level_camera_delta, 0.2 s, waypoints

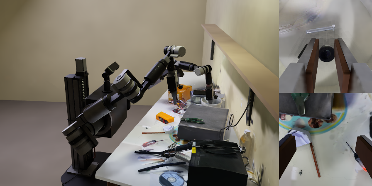R 209 617 1568, 17 98 -4, -20 0 -98, 56. L 524 831 1969, 14 99 -6, -30 -2 -96, 14. Base. Head 1 43. Camera 866, 0 34 94, 100 0 0

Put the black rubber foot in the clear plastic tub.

R499500499501500500501 L501499500500501500514 B500500500 E499499
